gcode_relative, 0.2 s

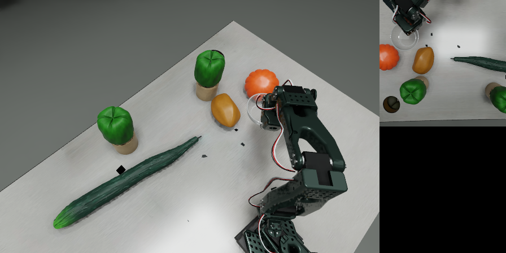R 166 -166 74, 15 -14 -98, -63 75 -20, 4. Camera 74 139 553, 34 -30 -89, -64 -77 2

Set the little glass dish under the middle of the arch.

G91 G1 X12.7 Y0.1 Z36.4 A-2.5 B-2.6 C2.1 S0.0
